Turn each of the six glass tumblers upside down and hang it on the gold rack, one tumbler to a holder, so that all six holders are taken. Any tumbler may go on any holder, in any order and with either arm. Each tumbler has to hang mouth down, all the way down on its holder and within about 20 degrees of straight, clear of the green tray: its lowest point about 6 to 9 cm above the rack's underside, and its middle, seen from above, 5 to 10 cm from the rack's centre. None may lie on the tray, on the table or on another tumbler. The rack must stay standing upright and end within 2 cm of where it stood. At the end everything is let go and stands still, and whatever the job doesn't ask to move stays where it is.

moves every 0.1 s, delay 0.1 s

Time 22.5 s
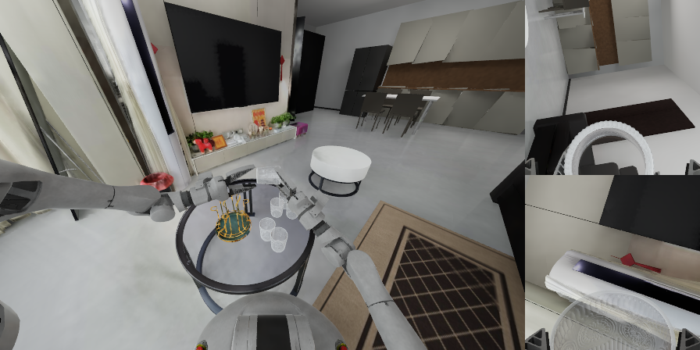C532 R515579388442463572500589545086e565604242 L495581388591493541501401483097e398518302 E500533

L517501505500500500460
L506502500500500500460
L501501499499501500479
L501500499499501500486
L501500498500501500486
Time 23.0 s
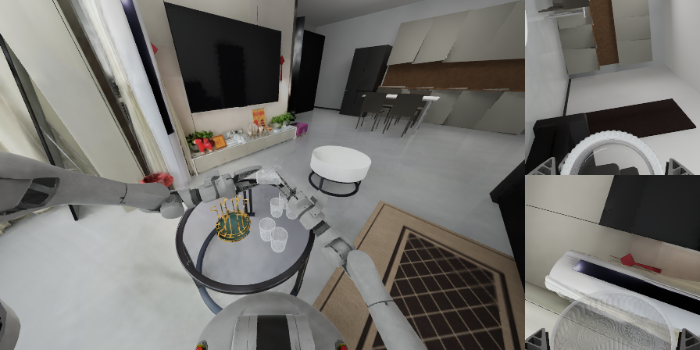C532 R516579388442463572500589545086e565604242 L500581391591494541501402483071e401519305 E500533

L501500498500500499486
R500500500500500500529 L501500498
R500500500500500500529 L501500498
R500500500500500500521
hold
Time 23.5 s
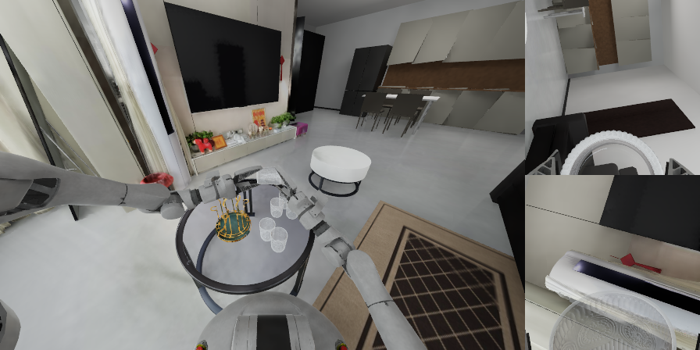C532 R516579388442463572500589545111e565604242 L500581390591493541500401483071e401519306 E500533

hold
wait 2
R510503495 L491501502502502503490
R520506490 L482501503503504507490
R525519482501499491500 L482502509508507515490
R524529476502497482500 L487500512512511520490
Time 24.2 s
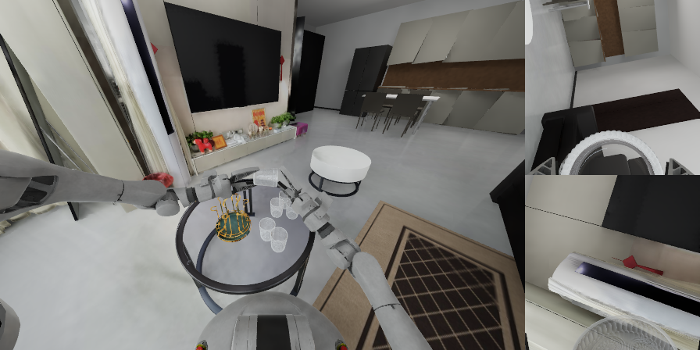C532 R521580385441463572501589546113e568603241 L496583390593499537507402480071e402517306 E500533

R514535475503496475500 L491499515513513523490
R505536477503496473500 L494500515513513524490
R503534478503496472500 L495499514514513524490
R503534479504495472500 L496500513514513524490
R503535480504495472500 L496500513514513523490
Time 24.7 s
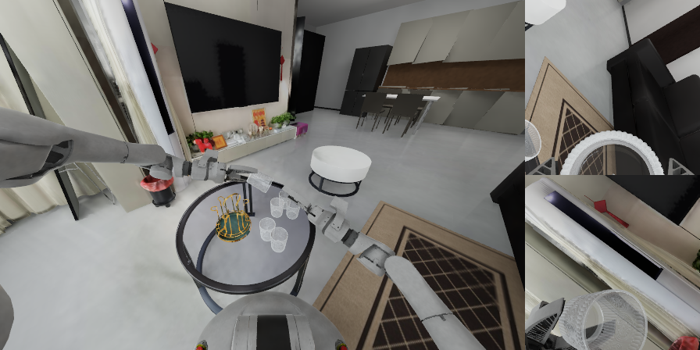C532 R526594375426487566534578553113e586600234 L492585396593532519537419454071e412505312 E500533

R504533480504496473500 L497500513514513523490
R505533479503496473500 L498501512514513524490
R505534479503496472500 L498501511514514524490
R504534479504496472500 L498502512514513524490
R504534479504496473500 L499502512515513524490
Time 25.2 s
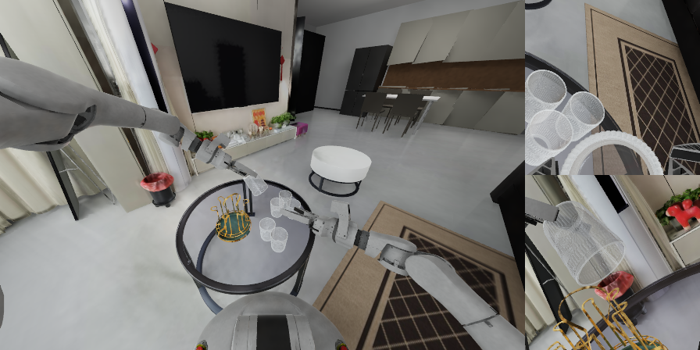C532 R528609365423520561561549562113e601592230 L489589400575565509550452428071e427494315 E500533

R505534479503496473500 L500505509515514524490
R505533479503495472500 L501507507514514524490
R505530480504495474500 L502512505514514523490
R504529481504496476500 L502515503513513522490
R503524484502497482500 L502515501510510517490
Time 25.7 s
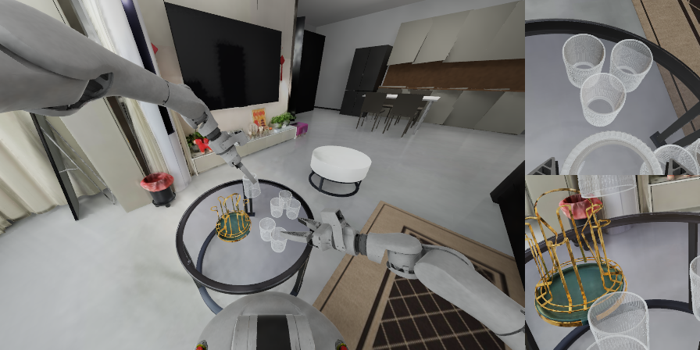C532 R530624356435549558572513569113e611584227 L488595403544589513542493410071e439483314 E500533

R502516488501498487500 L502513500507507512490e509493497
R502509495501499492500 L500507501504504506490e501498499
R502504498500499497500 L499502500
R503502501 L497501502
R502502501 L498500502
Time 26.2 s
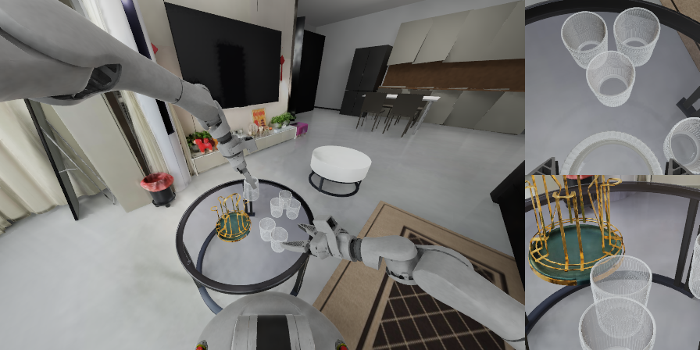C532 R529629352442558557570501571113e615581228 L489599403533593517534505406070e443480313 E500533

R502501501 L498500502
R502501501 L498499502
R502501501 L498499502
R502501501
hold
hold
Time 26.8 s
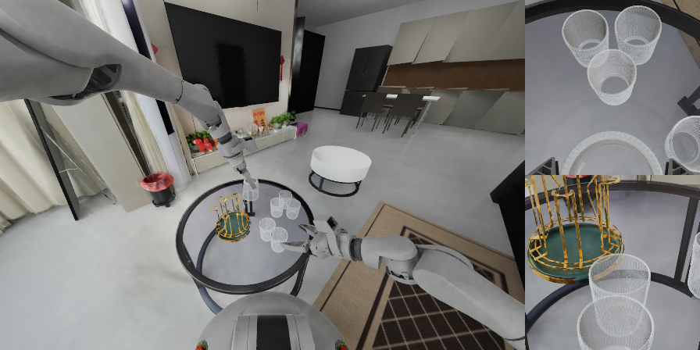C532 R530629352442558557570501571113e615582228 L489600403533593517534506406070e443480313 E500533

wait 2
R494508506 L496509500
R488517513 L492518499
R483520522 L493527497
R481520528 L497529497500500501490
R483518526503501501500 L498530497
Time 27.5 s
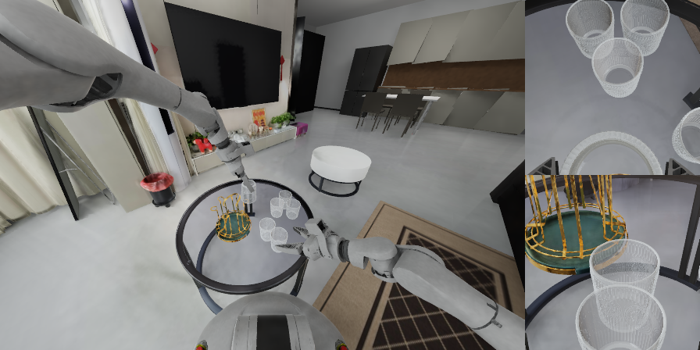C532 R525639356442560556570501571113e611586233 L486606404532593519535507407070e441483314 E500533

R487515523503501501500 L498530496501501500490
R489512516 L497531497
R491509512 L498530496
R494503506501500501460 L498529498
R497498503500500501460 L497527500501500499490
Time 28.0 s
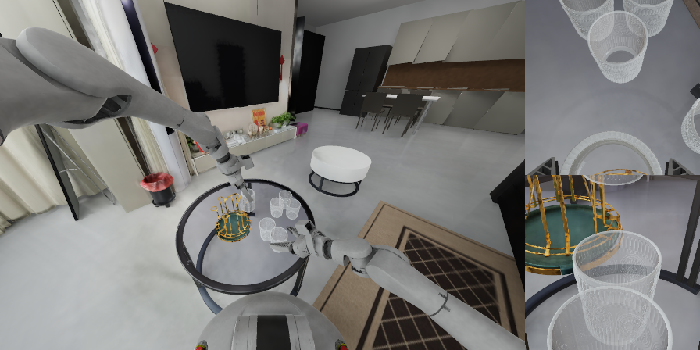C532 R520648363443558558571500571104e606591239 L484620403531593520535508407070e440489317 E500533

R497497501500500501476 L497522499
R497498500500500501485 L499519496
R499490499500500501485 L501511497499501499514
R502481498500500500485 L501505499499501499511
R504470496500500501490 L501501500500500499508
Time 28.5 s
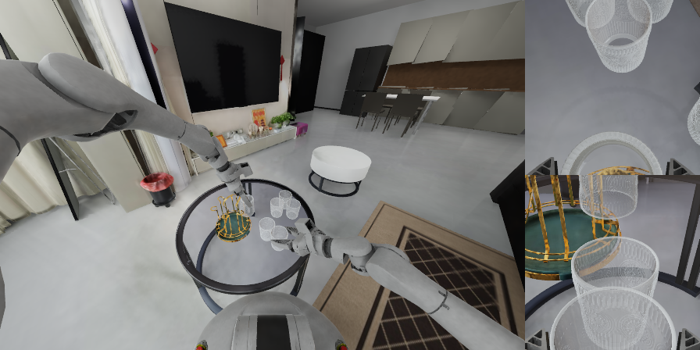C532 R520645364443558558571500571086e606591239 L482628404532593521535509407076e439494319 E500533

R505464495500500502490 L501502498
R503460498498501509490 L499488496
R501456502497502516490 L496473494
R497459505496503521490 L497460492495495490500
R495463509496503523490 L498455488490490481500
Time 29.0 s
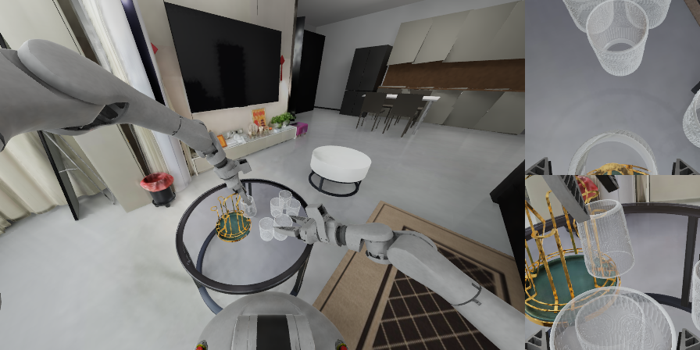C532 R522625365436550558572512569086e608589239 L482621402535592519535506407080e436491317 E500533

R495466512496504524490 L500462491487486477500
R496467514497504525490 L502470493487485475500
R495469514497504525490 L502479491486485475500
R496470516497505525490 L502483490485486475500
R495468517497505525490 L503484490485486475518
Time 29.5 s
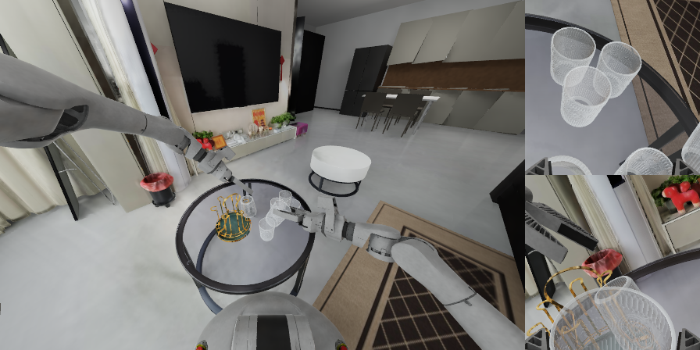C532 R520610371423524560563546562086e599595238 L484604396567574511550467420080e422494314 E500533

R496468517497504525490 L502485489485485475518
R496468517497504525490 L502484489485486475510
R496469517497505525490 L503484488485486475500
R495469515497504525490 L503485488485486475500
R495469515497504525490 L504484487485486474500
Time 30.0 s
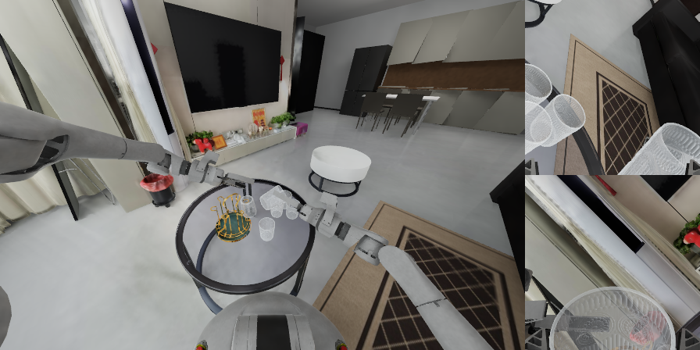C532 R518596378424495565542573554086e585600240 L486594392590541516543428445097e410505310 E500533

R496469516497504525490 L503485487485486475500
R496469516497504525490 L503485487485487475500
R497471515497504523490 L504484489486487475500
R497474513498504521490 L504484489486487476500
R498480510498503516490 L502489491489490482500
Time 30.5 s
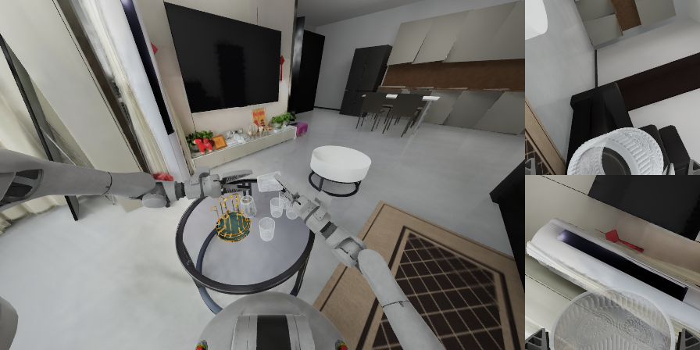C532 R516584386435471571511588547086e570603242 L489585386594504533514405473097e399515303 E500533

R499484507499502512490 L501493494492493487500
R501491504500502507490 L500496498496496493500
R501495502500501503490
R501496500
R501497500
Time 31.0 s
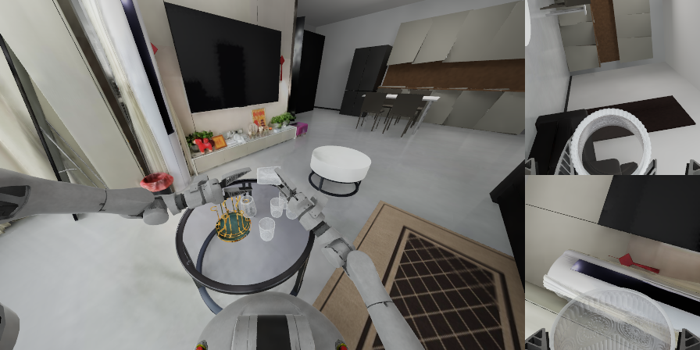C532 R516580388442464573501589545086e563604242 L490582384591494541501401483097e395519299 E500533

R501497500
R501497500
R500498500
hold
hold
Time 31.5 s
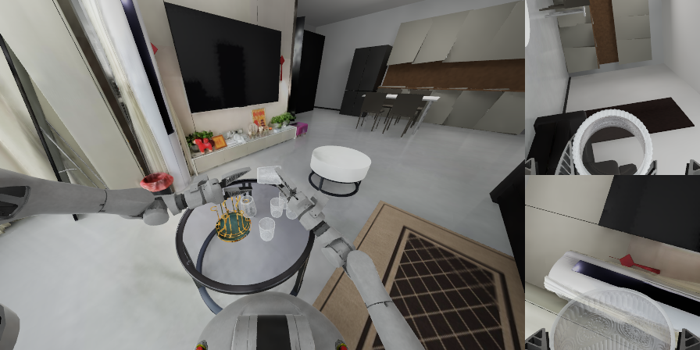C532 R516579388442463573500589545086e563604242 L490582384591493541500401483097e396519300 E500533

hold
L511498507500500501500
L523497514
L529497514
L529500512
L517502506500501501460
L506503501500501501460
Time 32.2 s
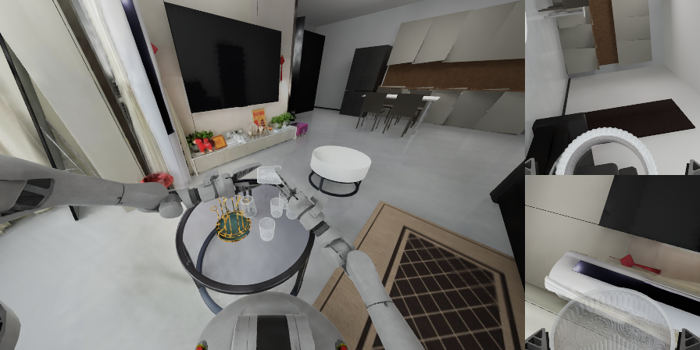C532 R516579388442463573500589545086e563604242 L500580390591494541501401483087e400519304 E500533

L500503501500500501478
L500501501500500501486
L500501500500500501486
L500501500500500501486
R500501500500500500529
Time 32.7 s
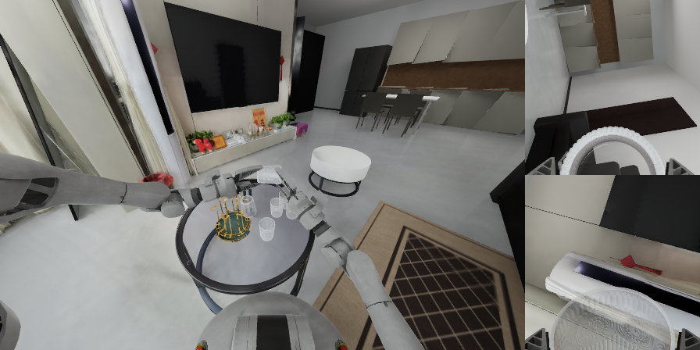C532 R516579388442463573500589545086e563604242 L501580390591494541501401483071e401519305 E500533

R500501500500500500529
R500500500500500500521
hold
hold
hold
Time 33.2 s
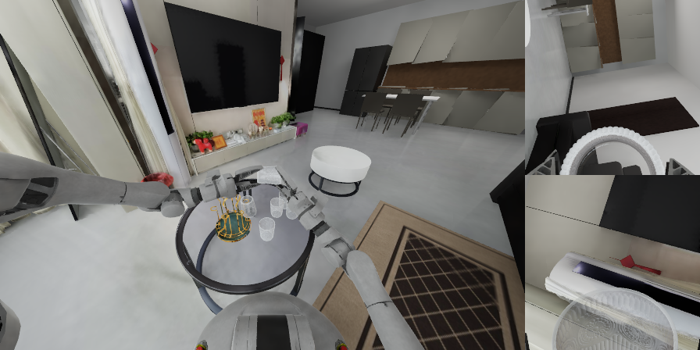C532 R516579388442463573500589545113e564604242 L501581390591495541502401483071e400518305 E500533

hold
R512503494 L490501499501501503490
R524507489500500499500 L479501499502502506490
R532520492501498488500 L475501500504503515490
R534531497503496478500 L478502499505505523490
R529535506504495472500 L481497499507506525490
R522534511504495470500 L483496497507506525490
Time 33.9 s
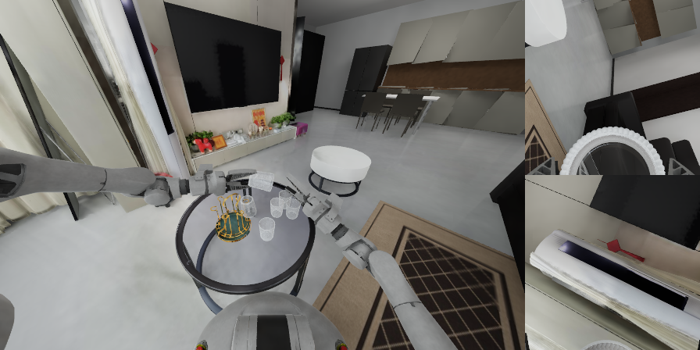C532 R529588386434473570516586548113e577602243 L491585389592517535526406477071e397509300 E500533

R522532514505495470500 L484497497507506526490
R523531515505495470500 L485498496507506526490
R521531514505495470500 L486499496507506526490
R521530514505495470500 L487500494507506526490
R523530515505495470500 L489502494507507527490
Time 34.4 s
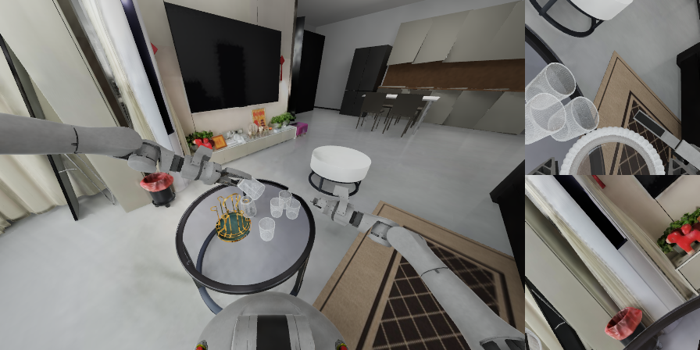C532 R538606392422508562553562558113e596595255 L482587387578555531563432463071e397492292 E500533

R524528516505496470500 L489504493506507527490
R524527516506496471500 L490508493506507527490
R524527516506495471500 L490512493506507527490
R524525517505496472500 L492517494506507526490
R523522517505496473500 L494520495505506525490
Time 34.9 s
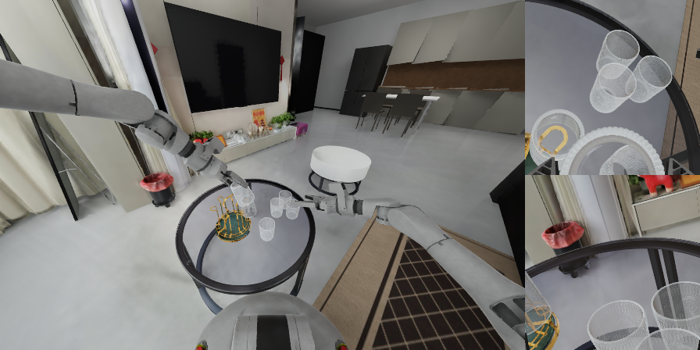C532 R549623398430543558570524567113e606587265 L476592384547582532582473449071e404478291 E500533

R517517513504497479500 L498519497504505518490
R514510511504498485500 L502518497502503512490
R508504506502500492500 L502511499501501506490
R503499503 L503505498
R502499501 L502502499
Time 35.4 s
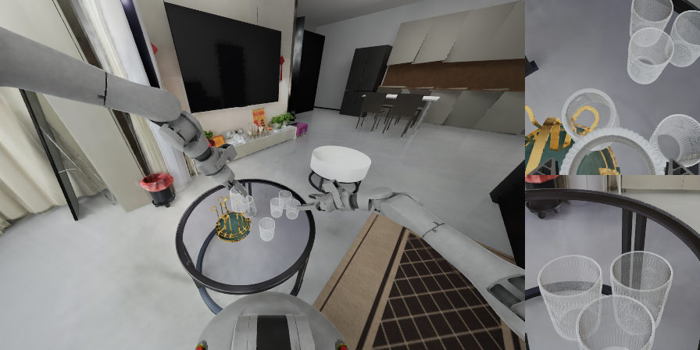C532 R554630403442558558571500571113e610583269 L474599384528590534582496443071e414473295 E500533

R502500501 L501501499
R502500500
R502500501
hold
hold
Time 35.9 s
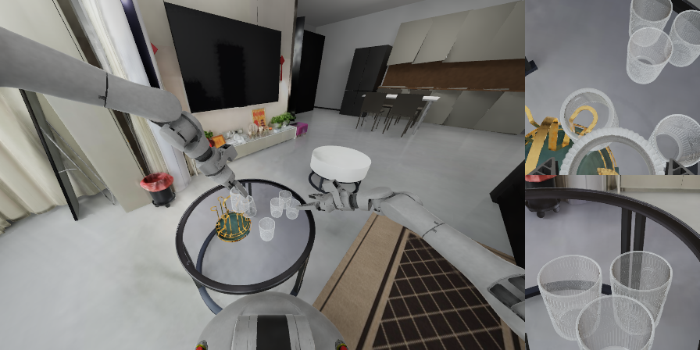C532 R554630403443558558571500571113e609583270 L475599384528590534582496443071e414473296 E500533

hold
R495507506 L500513500
R489515513 L500525501
R481520518 L498534500500501499490
R478521522 L498538499
R480519520 L499539498
R483517517 L499539498500500499490
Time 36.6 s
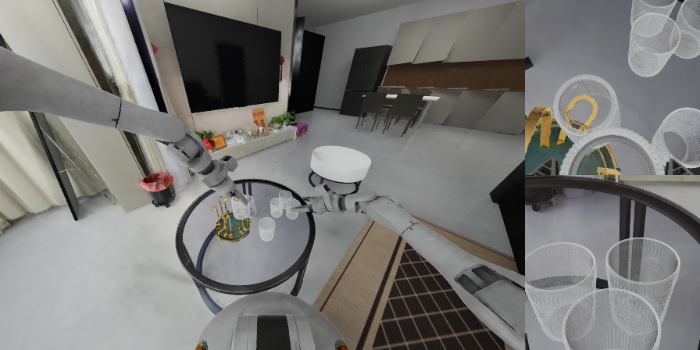C532 R549641409443559558571500570113e602586276 L475612384530589534582495443071e413479301 E500533

R488513512 L499535498
R490510508 L499531499499500499490
R493504504501499501460 L499524500
R495500501500499501460 L498519500
R497499500500499501476 L499510500500500501514
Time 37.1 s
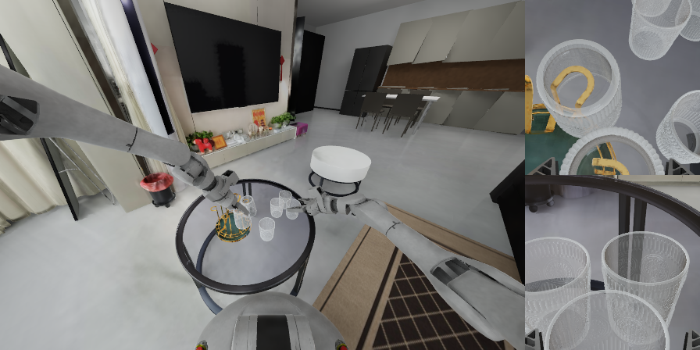C532 R545647414443558558571500570089e596587280 L475627383531589533582493443071e414488306 E500533

R497500500500499500487 L498504501500500501511
R497499499500499500487 L499500502500500500509
R497499499500499500487
R498500499
hold
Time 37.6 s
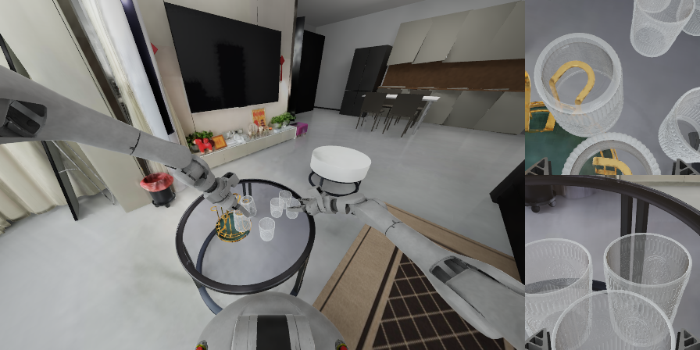C532 R544647414442558557571500571084e596587281 L475629384531589533582493443080e414489307 E500533

R502488501
R505476502
R507458501500501504490 L496488497
R505447499499502508490 L494475494
R496449490497503516490 L498460494498498491500
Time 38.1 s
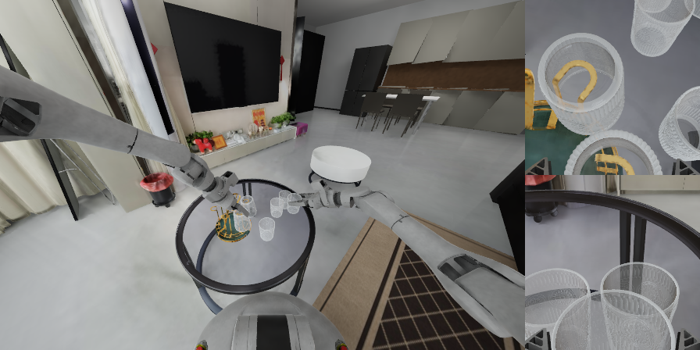C532 R546634414441556558571503570084e599585280 L474626383531589533582493443080e413488305 E500533

R488453484496503523490 L503453495496496481500
R482463479495503526490 L504458501495494476500
R479468479494504528490 L506466505495493474500
R476473478494504529490 L506473504494492473518
R476476479494504528490 L507477503493492473518
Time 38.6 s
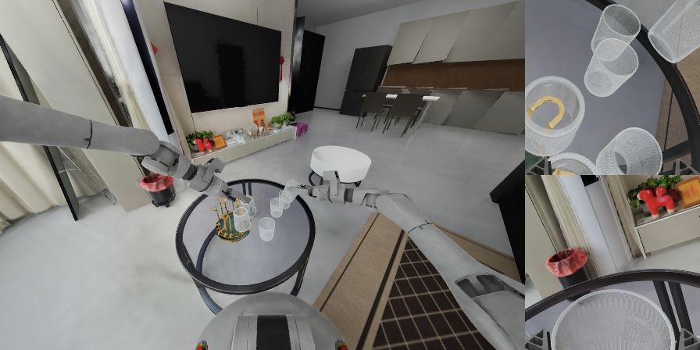C532 R540610408426530560567537564084e599589273 L478607381559575529577458451084e401489295 E500533

R476476479494504528490 L507479505494493473509
R476474479494504529490 L508479505494493472500
R475474478494504530490 L508480504493492472500
R476474479494504530490 L507481503493493473500
R477473480495504529490 L507482503493493473500
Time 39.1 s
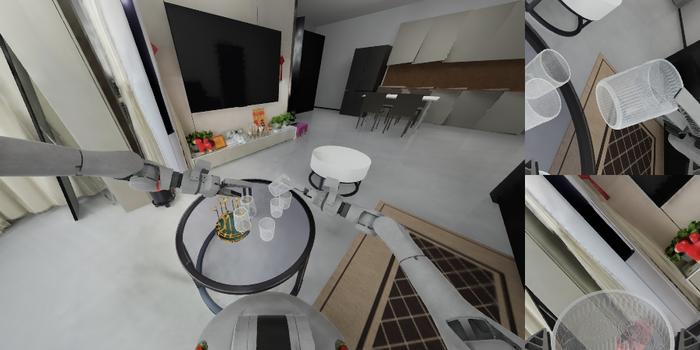C532 R528595398424496564543572555084e585598261 L484594382586541531550420466096e395501294 E500533

R479470481495505529490 L508483503492493472500
R481471483495505528490 L508485502493493473500
R483473484496505527490 L508486501493494475500
R487479487497504521490 L506491500494496481500
R490485490497502516490 L505496499496497487500
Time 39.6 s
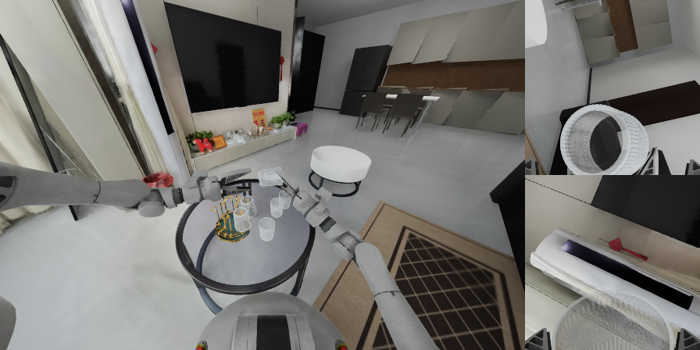C532 R518582390437468571508588547084e566604247 L489583384592501539509402480096e395514299 E500533

R496492495498501508490 L503498500498498493500
R499497498499501503490 L502501499
R502498500
hold
hold
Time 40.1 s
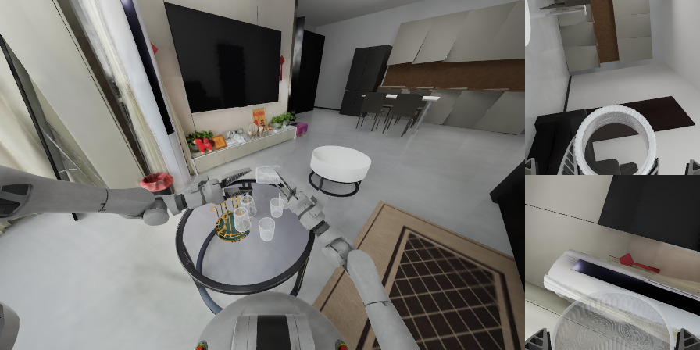C532 R516579388442464573500589545084e560603243 L490582384591494541501401483096e396518300 E500533

L500498501
hold
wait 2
L511497507
L521494515500500501500
L526497515
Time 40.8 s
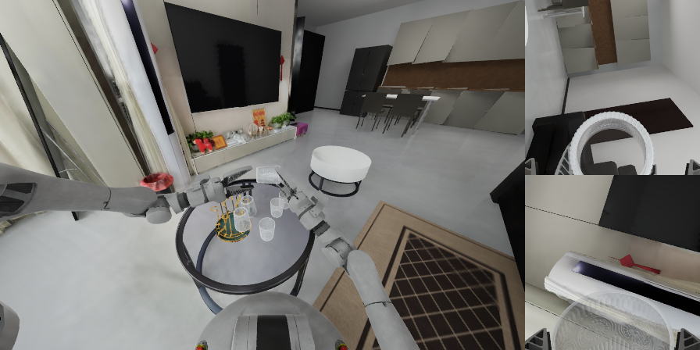C532 R516579388442463573500589545084e560603243 L493581386591493541500401483096e397518301 E500533

L527499513
L516502507500500501460
L505503501500500501460
L500502500500500500479
L500501500500500500485
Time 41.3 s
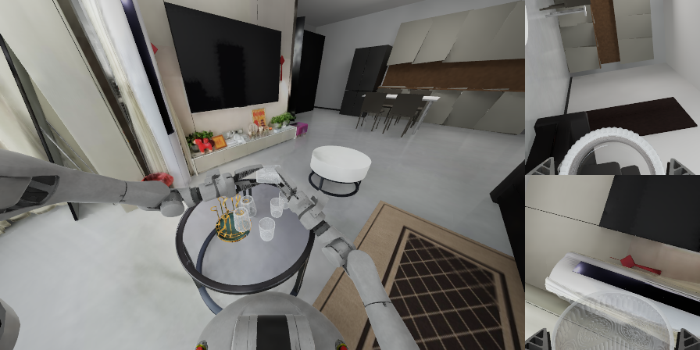C532 R516579388442463573500589545084e560603243 L501580391591494541501401483072e401518306 E500533

L500501500500500500485
L500500500500500500485
R500501500500500500531
R500501500500500500531
R499500500500500500522
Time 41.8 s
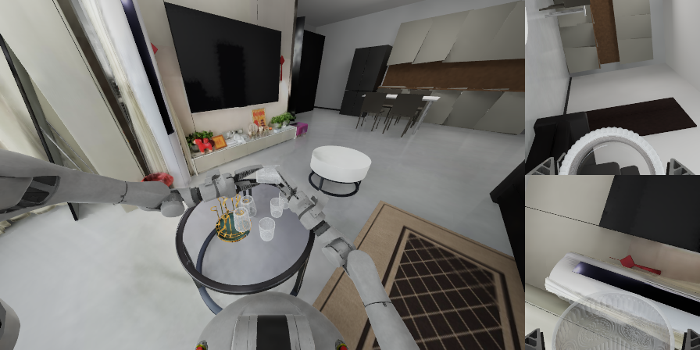C532 R516579388442463573500589545101e560603243 L501580391591494541501401483072e401518306 E500533

R500500500
hold
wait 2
R512504494 L487501498501501504490
R524507488501500499500 L475501497502502507490
R522520483503497488500 L467500495505505516490
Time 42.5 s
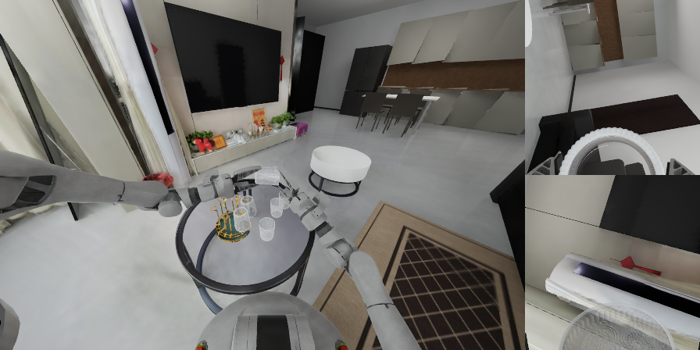C532 R519579387443463573500589546113e562603242 L498581390592497540504402483072e400516304 E500533

R514532481504494477500 L467501491508508524490
R505537484505494471500 L467496493510509527490
R498535487505494470500 L468495493510509527490
R495533489506494471500 L469495492509509527490
R494533489506493471500 L470496490509509527490
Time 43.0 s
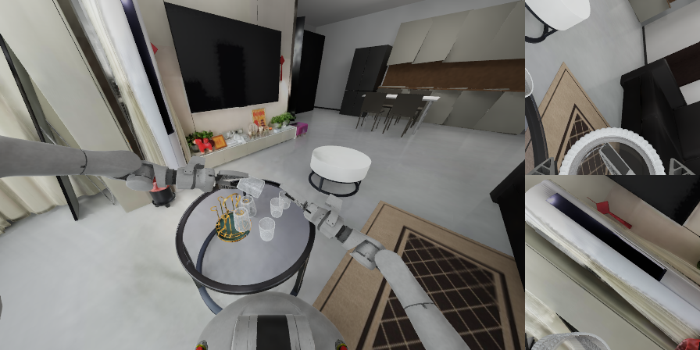C532 R523595379425486565532578554113e580602241 L481586384590534528542416467072e396501296 E500533

R495531490506493471500 L473497488510509528490
R496530490506494470500 L474498488510509528490
R495532490506494470500 L475499487509510528490
R495533489506493471500 L475502487509510528490
R496533490506493471500 L477506486509510528490
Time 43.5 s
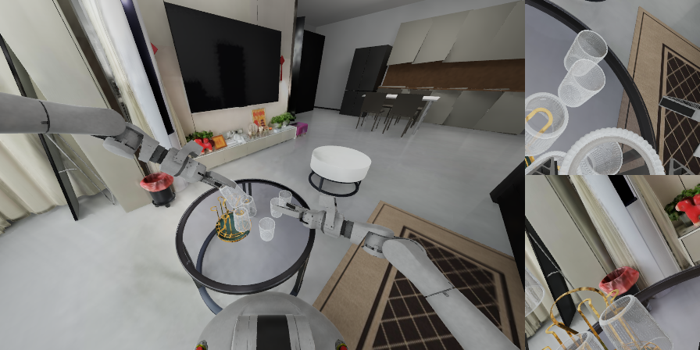C532 R520612374420521557559547566113e595597243 L465589378566571523570452447072e396485286 E500533

R497532491506494470500 L479508486509510528490
R497530491506494471500 L485514489508510527490
R497528492506494473500 L490519493508509526490
R499520495505496479500 L496519496505507519490e513491509
R501512498504497485500 L502517497503505512490e511497511
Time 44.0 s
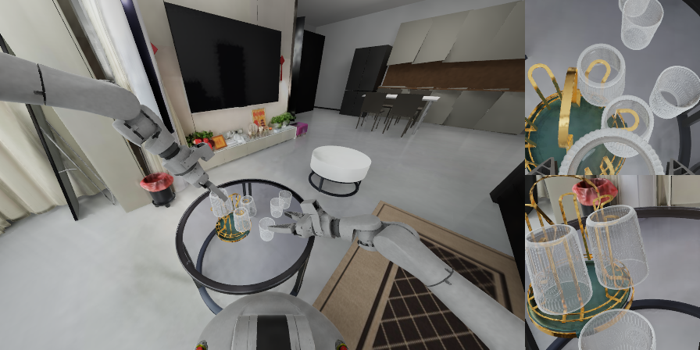C532 R517628369433552552565509575113e604592247 L457595375532591528573496432072e402474283 E500533

R502506500502499492500 L499514496501502507490
R502501502 L501506496
R502500501
hold
hold
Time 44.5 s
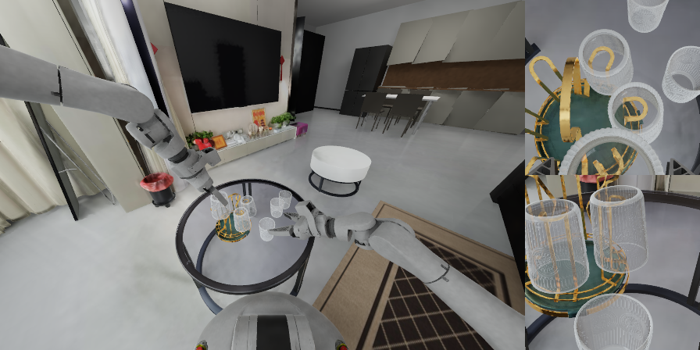C532 R517630368437557552564500577113e605591249 L457599374524593529571503430072e405473286 E500533

hold
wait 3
R493507506 L502511503
R486514512 L504523506499500500490
R480519518 L502531506
R477520522 L500535504498500501490
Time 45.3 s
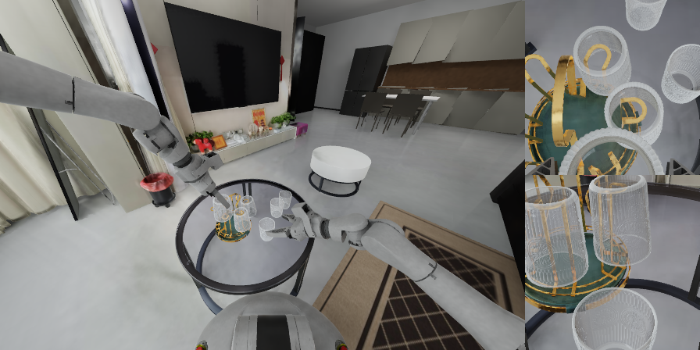C532 R514636371438559552564500577113e603592252 L459605375525593528571502430072e406475290 E500533

R480519520 L498537503
R483517517 L497538504499500502490
R488513512 L497534502
R491509509 L497529501499500500490
R494504505500500501460 L497522502
